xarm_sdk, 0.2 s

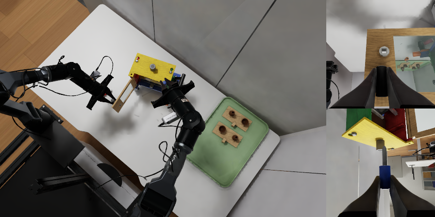R 428 -58 317, 31 80 -51, -93 37 1, 14. L 264 95 163, 12 -68 -72, 99 14 3, 15. Camera 204 -239 1191, 16 14 -98, 64 -77 0
right.set_servo_cartesian([427.7, -57.9, 316.8, 179.1, 59.3, -112.3])
right.set_gripper_position(123)
left.set_servo_cartesian([264.0, 95.5, 163.2, 177.6, 43.7, 96.3])
left.set_gripper_position(127)

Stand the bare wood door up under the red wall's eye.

right.set_servo_cartesian([423.9, -17.3, 321.2, 179.8, 59.7, -110.2])
right.set_gripper_position(0)
left.set_servo_cartesian([264.0, 95.6, 163.2, 177.6, 43.7, 96.3])
left.set_gripper_position(0)
